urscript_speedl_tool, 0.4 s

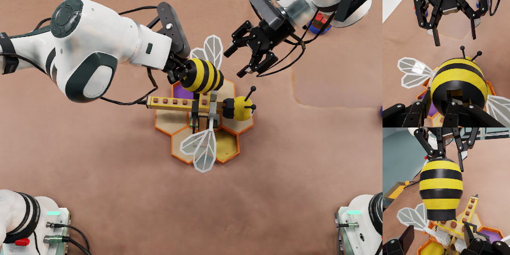R 100 714 450, -72 56 -41, -38 18 91, 76. L -26 687 433, 53 81 24, 33 6 -94, 27. Camera 1042, -1 93 36, 100 2 0

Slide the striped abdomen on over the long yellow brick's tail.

speedl(in_tool([0.000, -0.002, 0.000, 0.01, 0.00, 0.00]), a=5) # right
rq_move(32) # right
speedl(in_tool([-0.001, -0.001, 0.002, 0.00, 0.00, 0.00]), a=5) # left
rq_move(254) # left
